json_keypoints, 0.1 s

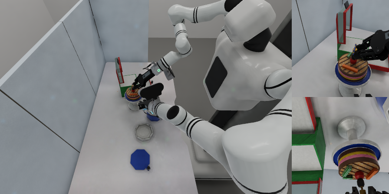R 443 -94 192, 76 17 -63, -21 98 0, 23. L 394 8 175, 38 -67 -64, -87 -50 0, 16. Camera 375 431 730, 0 -64 -77, -100 -1 0
{"right": {"points": [352.1, -114.2, 268.0, 447.7, -115.6, 192.4, 438.6, -73.2, 192.5]}, "left": {"points": [348.6, 88.2, 251.8, 378.4, -0.7, 174.8, 409.5, 17.1, 174.7]}}

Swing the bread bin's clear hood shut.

{"right": {"points": [328.8, -120.1, 271.7, 424.7, -121.8, 196.4, 415.6, -78.9, 196.5]}, "left": {"points": [348.5, 88.2, 251.7, 378.5, -0.6, 174.7, 409.3, 17.0, 174.6]}}
